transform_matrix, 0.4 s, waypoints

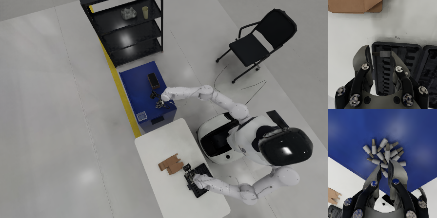R 433 -689 211, 21 -16 -96, -83 -55 -9, 13. L 524 31 68, 23 -22 -95, -97 -2 -23, 32. Camera 641 -246 1531, -15 -27 -95, -88 48 0
right matrix: 0.515 -0.831 0.211 0.433 -0.820 -0.549 -0.161 -0.689 0.249 -0.090 -0.964 0.211; gripper: 0.013
left matrix: -0.029 -0.974 0.226 0.524 -0.976 -0.021 -0.218 0.031 0.217 -0.227 -0.949 0.068; gripper: 0.032

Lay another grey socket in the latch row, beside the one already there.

right matrix: 0.504 -0.839 0.204 0.435 -0.820 -0.539 -0.190 -0.699 0.269 -0.071 -0.960 0.211
left matrix: -0.020 -0.974 0.228 0.529 -0.978 -0.027 -0.205 0.039 0.206 -0.227 -0.952 0.064; gripper: 0.022
